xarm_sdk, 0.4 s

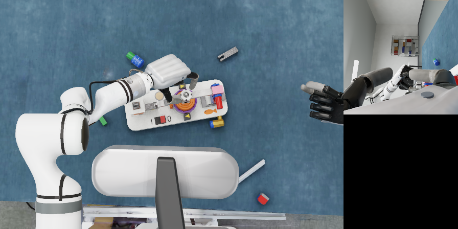R 418 -304 217, 62 78 5, 5 2 -100, 22, tips -1 95 123, -16 115 150, -14 79 81, -30 80 71, -46 83 61. L 407 7 153, -46 -52 -71, 74 -68 2, 39, tips 1 87 128, 20 123 148, 18 80 82, 34 81 71, 54 79 71. Camera 199 41 1120, 15 0 -99, 1 -100 0
right.set_servo_cartesian([417.8, -303.9, 217.2, -87.3, -1.3, -38.7])
right.set_gripper_position(192)
right.move_thumb(-1.0, 94.9, 123.0)
right.move_index(-16.2, 114.9, 150.0)
right.move_middle(-13.9, 79.2, 80.8)
right.move_ring(-30.3, 79.7, 70.6)
right.move_little(-45.9, 83.1, 61.0)
left.set_servo_cartesian([406.6, 6.9, 153.4, 178.7, 44.4, 46.6])
left.set_gripper_position(348)
left.move_thumb(0.7, 87.3, 128.2)
left.move_index(20.1, 123.1, 148.4)
left.move_middle(18.0, 79.6, 81.5)
left.move_ring(33.5, 80.8, 70.6)
left.move_little(54.3, 79.0, 70.8)

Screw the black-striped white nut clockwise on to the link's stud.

right.set_servo_cartesian([417.7, -303.9, 217.1, -87.3, -1.3, -38.7])
right.set_gripper_position(221)
right.move_thumb(-0.9, 95.4, 122.2)
right.move_index(-16.3, 114.2, 149.8)
right.move_little(-45.9, 83.1, 61.1)
left.set_servo_cartesian([404.0, 6.1, 153.3, 178.9, 44.8, 59.2])
left.set_gripper_position(405)
left.move_thumb(0.7, 87.5, 127.9)
left.move_index(20.1, 122.7, 148.3)
